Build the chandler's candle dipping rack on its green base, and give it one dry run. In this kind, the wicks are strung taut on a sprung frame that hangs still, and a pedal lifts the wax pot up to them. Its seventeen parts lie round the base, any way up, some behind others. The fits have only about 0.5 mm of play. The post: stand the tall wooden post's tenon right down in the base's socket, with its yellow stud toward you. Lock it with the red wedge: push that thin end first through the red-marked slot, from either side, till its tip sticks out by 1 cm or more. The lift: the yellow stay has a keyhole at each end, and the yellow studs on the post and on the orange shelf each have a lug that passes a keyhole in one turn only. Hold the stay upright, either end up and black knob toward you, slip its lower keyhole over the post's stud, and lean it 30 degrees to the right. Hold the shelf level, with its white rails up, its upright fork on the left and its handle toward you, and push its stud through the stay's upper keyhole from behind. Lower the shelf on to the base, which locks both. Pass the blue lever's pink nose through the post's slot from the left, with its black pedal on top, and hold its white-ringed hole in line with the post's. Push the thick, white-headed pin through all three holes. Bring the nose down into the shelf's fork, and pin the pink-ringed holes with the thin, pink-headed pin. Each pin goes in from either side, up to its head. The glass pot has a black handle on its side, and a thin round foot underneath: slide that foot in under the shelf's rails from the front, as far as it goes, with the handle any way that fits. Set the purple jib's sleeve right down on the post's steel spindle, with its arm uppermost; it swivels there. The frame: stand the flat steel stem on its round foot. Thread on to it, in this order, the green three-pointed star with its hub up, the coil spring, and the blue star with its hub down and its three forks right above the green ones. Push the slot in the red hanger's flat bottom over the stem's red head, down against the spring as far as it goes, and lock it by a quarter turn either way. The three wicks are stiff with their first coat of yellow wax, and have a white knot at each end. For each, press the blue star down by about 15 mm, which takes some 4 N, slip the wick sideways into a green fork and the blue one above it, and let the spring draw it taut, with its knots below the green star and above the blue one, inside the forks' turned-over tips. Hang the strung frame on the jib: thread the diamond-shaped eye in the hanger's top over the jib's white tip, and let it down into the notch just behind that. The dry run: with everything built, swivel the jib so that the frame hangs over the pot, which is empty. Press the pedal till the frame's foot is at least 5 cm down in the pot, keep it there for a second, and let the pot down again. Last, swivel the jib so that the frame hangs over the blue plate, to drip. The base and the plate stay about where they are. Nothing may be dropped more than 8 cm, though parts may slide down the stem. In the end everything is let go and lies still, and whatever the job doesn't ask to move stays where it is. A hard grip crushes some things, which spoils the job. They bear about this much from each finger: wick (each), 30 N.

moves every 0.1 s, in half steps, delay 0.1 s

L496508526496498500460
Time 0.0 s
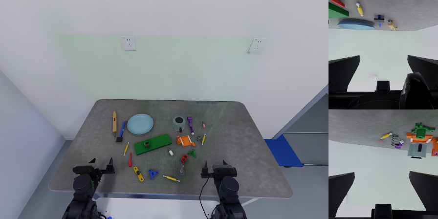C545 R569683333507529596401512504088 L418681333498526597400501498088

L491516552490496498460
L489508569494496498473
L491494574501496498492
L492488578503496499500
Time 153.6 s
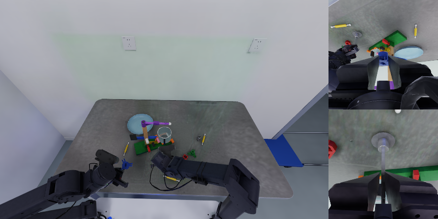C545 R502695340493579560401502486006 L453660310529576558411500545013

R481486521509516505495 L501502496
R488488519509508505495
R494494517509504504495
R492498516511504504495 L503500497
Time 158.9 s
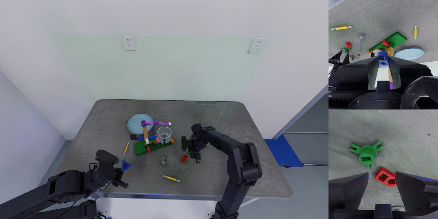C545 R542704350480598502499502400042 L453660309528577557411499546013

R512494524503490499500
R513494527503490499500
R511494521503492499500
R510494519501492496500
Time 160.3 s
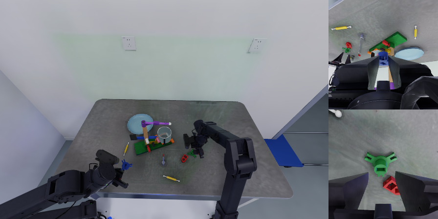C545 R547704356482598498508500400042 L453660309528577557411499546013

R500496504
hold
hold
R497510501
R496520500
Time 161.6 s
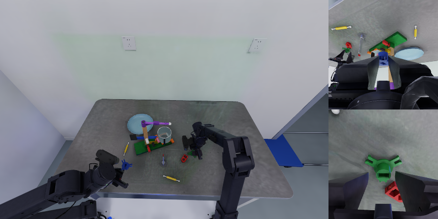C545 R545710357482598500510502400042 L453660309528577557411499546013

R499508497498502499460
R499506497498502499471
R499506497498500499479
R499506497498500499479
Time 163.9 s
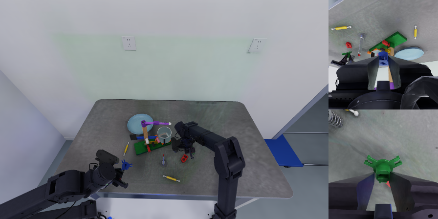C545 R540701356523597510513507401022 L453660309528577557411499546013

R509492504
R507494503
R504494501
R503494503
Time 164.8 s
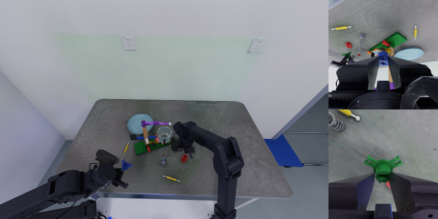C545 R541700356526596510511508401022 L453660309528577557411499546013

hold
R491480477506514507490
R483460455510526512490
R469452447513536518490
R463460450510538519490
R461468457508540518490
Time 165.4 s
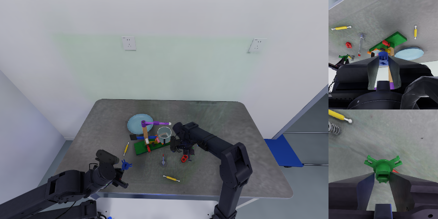C545 R537692350521597514495516401022 L453660309528577557411499546013

R457468460507540520490
R453472467507542520490
R449470470507542522490
R445474475507542522490
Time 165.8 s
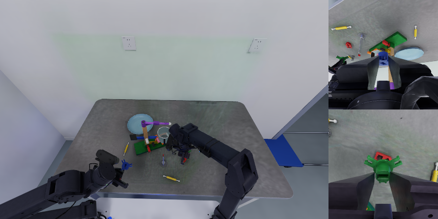C545 R530685343514598515470519406022 L453660309528577557411499546013

R442472478506542524490
R439476485504542523490
R438478489502542522490
R434482492500542522490
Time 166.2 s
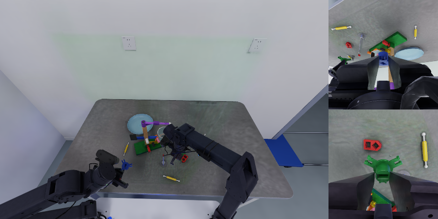C545 R519680340505598517446517418022 L453660309528577557411499546013

R434488494499540521490
R456494498499526515490
R463498503499522513490
R460498509500522511490
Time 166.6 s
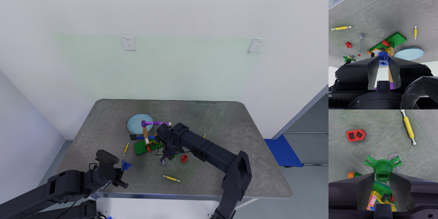C545 R509678339498599516429510431022 L453660309528577557411499546013

R456498509499520513490
R463498507500516511490
R472502506499512508490
R477506509500510506490
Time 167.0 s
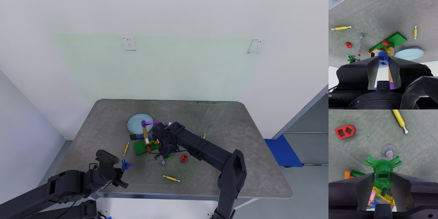C545 R504677340495599516422506438022 L453660309528577557411499546013

R477508509500508504490
R477508509502508505490
R477508509502508505490
R479508509502508505490
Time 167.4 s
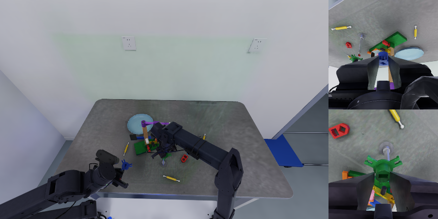C545 R500679341494599515418503443022 L453660309528577557411499546013

R484506509500504504490
R489502507
R492500505
R493502506
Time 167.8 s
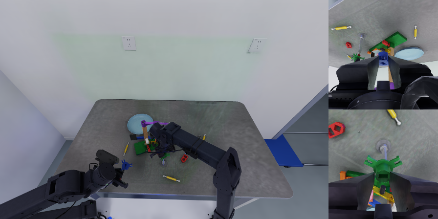C545 R499679341492599515416502445022 L453660309528577557411499546013

R493502506
R494502504
R496500505
R497500503
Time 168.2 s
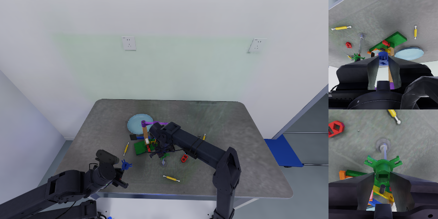C545 R498679341492599515416502445022 L453660309528577557411499546013

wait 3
R499502502
R499506504
R499504504
hold
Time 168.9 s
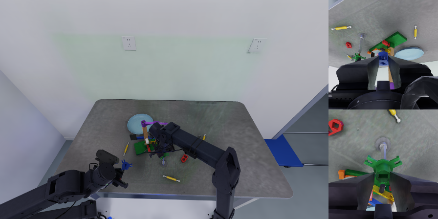C545 R498680342492598516416502445022 L453660309528577557411499546013

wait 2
R500502500
R502504501499500497490
R502506501
R503510499
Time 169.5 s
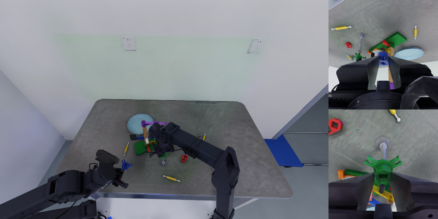C545 R497680342492598516416502445022 L453660309528577557411499546013

R503510499
R503512499
R503510499
R503510499
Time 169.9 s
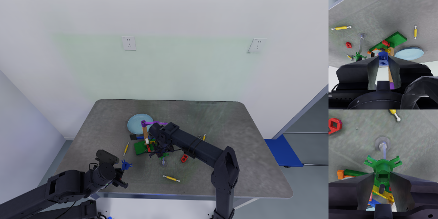C545 R497681342492598516416502445022 L453660309528577557411499546013

R503510497
R503510497
R503510497
R503510497
R503510497
R503510497
R503498497
R503488497
R503488497
R503490499
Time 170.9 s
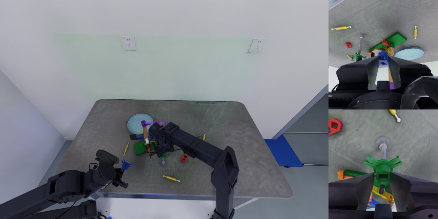C545 R497680342492599515416502445022 L453660309528577557411499546013

R505496498
R507498498
R507500498
R504502500
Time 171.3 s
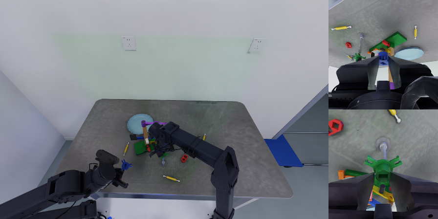C545 R498680342493599515416502445022 L453660309528577557411499546013

hold
hold
R503496499
R503496499
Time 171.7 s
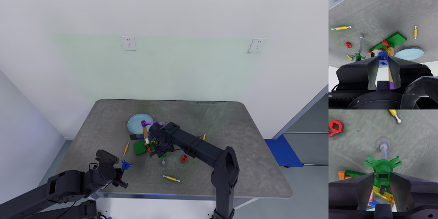C545 R498681342493599515416502446022 L453660309528577557411499546013

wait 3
R502500501
R502502501
R502506501
R500510500
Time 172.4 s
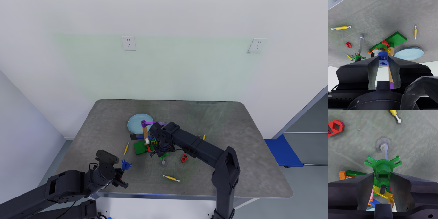C545 R498680342492599515416502446022 L453660309528577557411499546013

R499510502
R499510504
R499510502
R500510500
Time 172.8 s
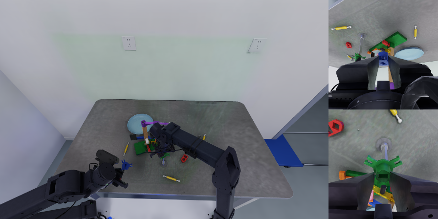C545 R498681342492598515416502446022 L453660309528577557411499546013

R501510498
R500510500
R500510500
R501510498
R501510498
R501510498
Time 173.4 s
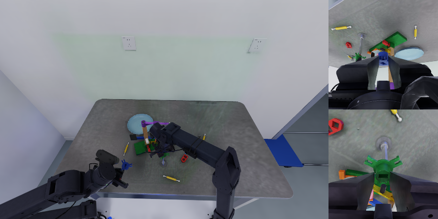C545 R498681343491598516416502446022 L453660309528577557411499546013

R501510496
R501510496
R501506496
R501500496
R501496496
R501494496
R501494498
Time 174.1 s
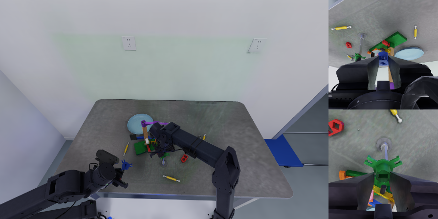C545 R498681342492598515416502446022 L453660309528577557411499546013

R498494499
R497494501
R497494501
R497494501
R497494501
R497494501
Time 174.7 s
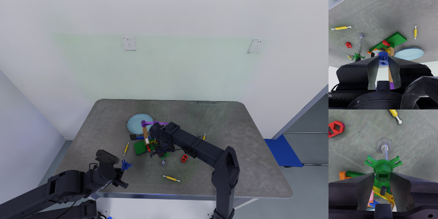C545 R499681342493599515416502446022 L453660309529577557411499546013

R497496501
hold
hold
hold
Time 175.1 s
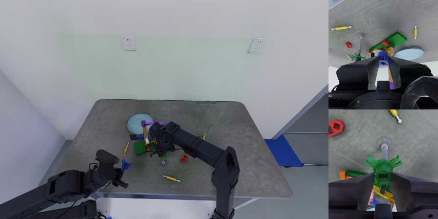C545 R498680342493599515416502446022 L453660309529577557411499546013

R502490501496500516490
R502482501492500531490
R501476503492500544490
R497476503493498547490
R494480500490496548490
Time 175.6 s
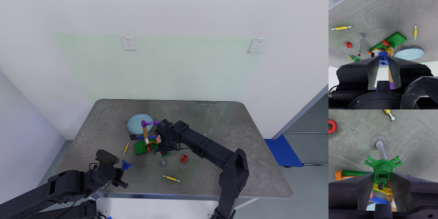C545 R500677342475596511416484447022 L453660309529577557411499546013

R494482500490496548490
R494486500493496547490
R493486502493496547490
R492488503492496548490
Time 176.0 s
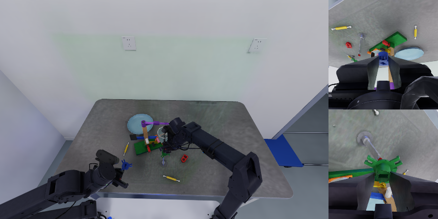C545 R500675342449586504424458450022 L453660309529577557411499546013

R493490502494498549490
R494494500494498549490
R493492502494496549490
R494490504498496533490
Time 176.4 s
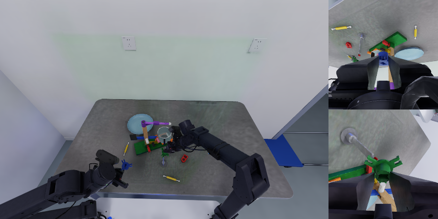C545 R500675342427569500439436454022 L453660309529577557411499546013

R493490502502496518490
R494492500504498506490
R497496497
R497496497
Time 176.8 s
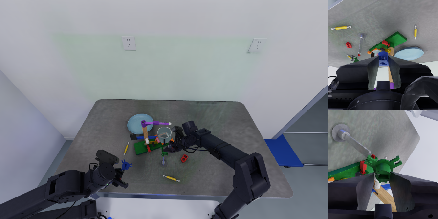C545 R500674343421562499445430455022 L453660309529577557411499546013

R496496499
R496496499
hold
hold
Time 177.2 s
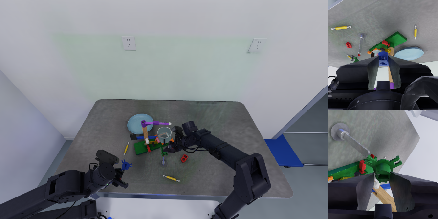C545 R500674343421561500446430454022 L453660309529577557411499546013

hold
hold
R500502500493514495490
R500502500488528491490
R500504504486538486490
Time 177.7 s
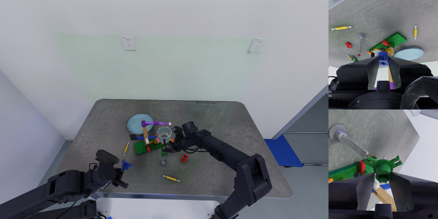C545 R499674342421562501444429458022 L453660309529577557411499546014

R503506508485542484490
R503508508485542484490
R505508508485542484490
R505506508485544484490
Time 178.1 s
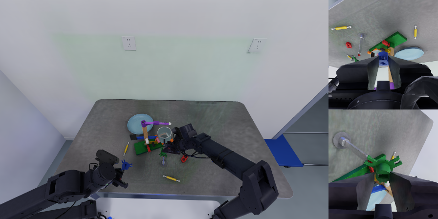C545 R499674342428568511432431476022 L453660309529577557411499546014

R505506508485544484490
R506506507485544484490
R508508507483544483490
R508504507485544484490
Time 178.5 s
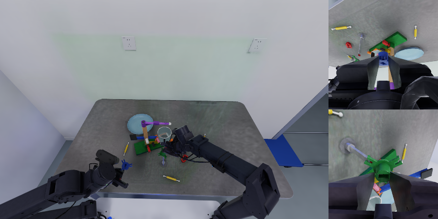C545 R499675342440577521422438503022 L453660309529577557411499546014

R508504507485544484490
R511506506485544484490
R511506506485544484490
R511506506484544481490
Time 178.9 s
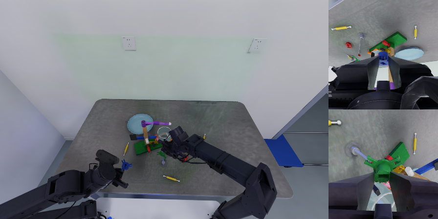C545 R499676342453584526420446528022 L453660309528577557411499546014

R511506504484544481490
R514508503484544481490
R514508503486546482490
R514506503486546480490
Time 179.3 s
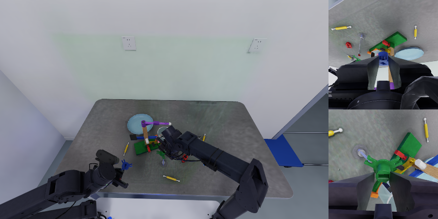C545 R499676342467591527426458552022 L453660309528577557411499546014

R515506501486544480490
R517506500484544479490
R517508500484544479490
R519506501484544479490
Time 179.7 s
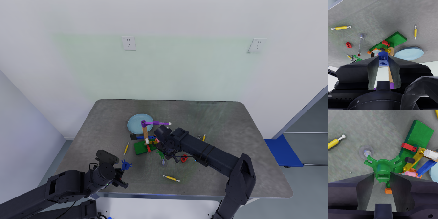C545 R499677342483595524438470573022 L453660309528577557411499546014

R518506498484544479490
R518506498485542477490
R519506496485542477490
R521506495485542477490
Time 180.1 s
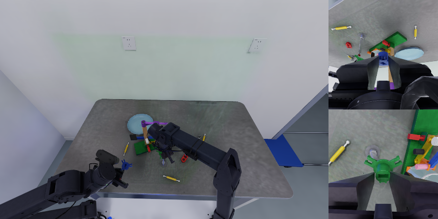C545 R499678342496599517456483588022 L453660309528577557411499546014

R521506495485542477490
R521506495485542477490
R522504493484542475490
R522508493485536477490
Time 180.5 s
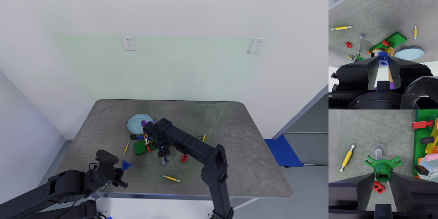C545 R499678342508599507478495598022 L453660309528577557411499546014

R523514491488528481490
R518510492492516486490
R517504496495508490490
R516500497497504490490
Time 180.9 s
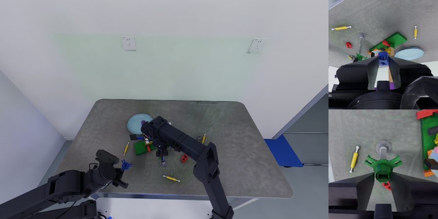C545 R500680341515599499492502600022 L453660309528577557411499546014

R516502497499502491490
R516502497499500491490
R515502499499500491490
R513500499498500493490
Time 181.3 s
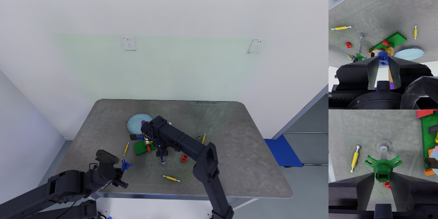C545 R500680341516599499493503600022 L453660309528577557411499546014

R508500501
R506500502
hold
hold
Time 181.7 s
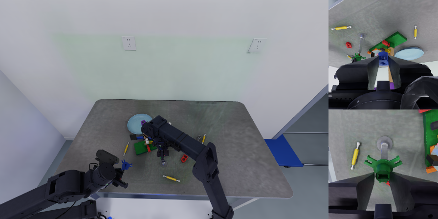C545 R502680341518598498493503600022 L453660309528577557411499546014

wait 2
R500504500500498500490
R499506502502494501490
R499508502
R497506503
R497506503
